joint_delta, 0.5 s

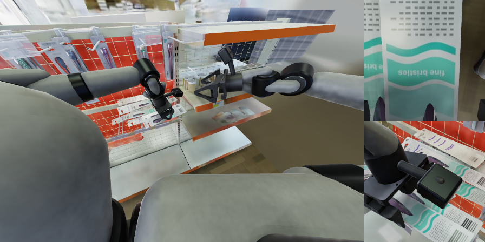R joints 39 115 84 -141 116 15 -19, 435 -12 1021, 36 88 -31, 93 -38 0, 89. L joints -61 56 -56 -121 49 71 -17, 475 140 851, 24 -15 -96, -84 -52 -13, 70. Torso joints 619. Base. Camera 64 61 1222, 69 0 -72, -1 -100 0

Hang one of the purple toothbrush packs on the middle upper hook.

L505493488518497483507501 B500500500
